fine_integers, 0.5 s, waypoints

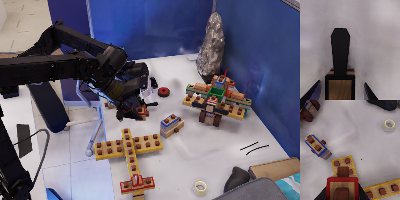R 388 -222 174, 60 -24 -76, -43 -90 -6, 31. L 465 -29 24, 37 -7 -93, -19 -98 0, 54. Camera 161 -819 740, 31 71 -63, 92 -40 0
38758,-22199,17427,27815,-6565,10411,3104,46497,-2873,2413,30385,-2850,5983,5427

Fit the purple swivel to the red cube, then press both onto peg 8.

38758,-22196,17422,27806,-6575,10414,0,46982,-2959,1707,30275,-2956,5989,4528
